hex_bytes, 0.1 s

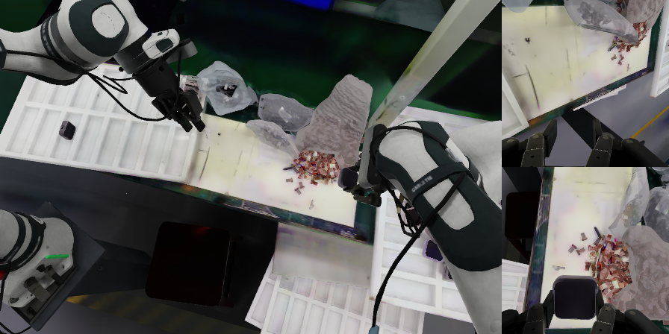R 237 704 219, -39 91 14, 24 -5 97, 48. L -137 666 341, 46 77 -44, 75 -60 -28, 45. Camera 853, 0 94 34, 100 0 0

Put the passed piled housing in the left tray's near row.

93180889B7E9879857EA48598EE88A7957EB83C7D2
